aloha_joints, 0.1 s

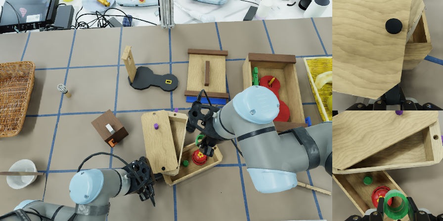R joints 103 -96 129 -131 -78 -58, 370 -95 150, 7 23 -97, 95 -32 0, 35. L joints -101 -98 -157 -1 67 57, 271 79 21, 15 -43 -89, -95 -33 0, 17. Camera 174 -3 817, 41 3 -91, -3 -100 -4
[-1.760, -1.707, -2.733, -0.016, 1.162, 0.998, 0.20, 1.794, -1.668, 2.243, -2.293, -1.367, -1.017, 0.40]

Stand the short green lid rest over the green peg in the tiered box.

[-1.760, -1.707, -2.733, -0.016, 1.162, 0.998, 0.00, 1.893, -1.632, 2.299, -2.404, -1.381, -0.919, 0.00]
